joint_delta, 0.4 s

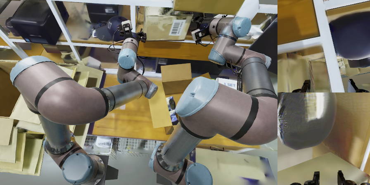R joints 66 -75 95 -151 -47 -112, 752 -236 521, 71 44 -55, -59 -5 -81, 33. L joints 54 -71 111 -203 -56 3, 716 74 508, 97 -3 -24, 7 98 20, 66. Camera -17 3 1090, 49 3 -87, 8 -100 1

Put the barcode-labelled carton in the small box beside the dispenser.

R500502498500500500499 L562485516476288878468
